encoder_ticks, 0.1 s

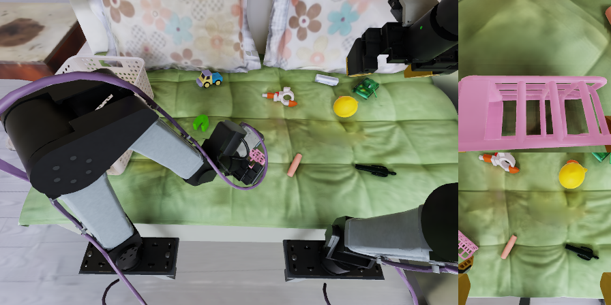R joints -13 78 97 -83 -6 -11, 278 -276 310, 45 0 -89, 0 -100 0, 93. L joints -46 101 31 27 -1 0, 269 -45 14, 52 -52 -68, -71 -70 0, 92. Camera -83 1 570, 55 1 -83, 2 -100 0
1904,2933,3157,1102,1984,1922,93,1523,3194,2399,2354,2041,2045,92

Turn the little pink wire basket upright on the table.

1904,2933,3157,1102,1984,1922,93,1522,3205,2343,2552,2033,2046,93
